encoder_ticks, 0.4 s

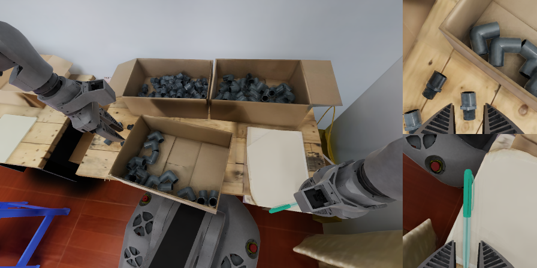R joints 8 -49 -113 -73 3 15 68, 312 -301 39, 2 1 -100, 79 61 2, 27. L joints -23 53 123 -88 -67 58 -34, 296 305 77, 9 -10 -99, -75 -67 0, 34. Base. Camera 148 -101 571, 43 25 -87, 38 -92 -8
2138,1492,762,1223,2080,2213,2824,27,1784,2646,3450,1050,1291,2708,1665,34,0,0,2048

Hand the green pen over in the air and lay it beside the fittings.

2145,1507,714,1237,2098,2217,2794,28,1784,2646,3450,1050,1291,2708,1665,36,0,0,2048
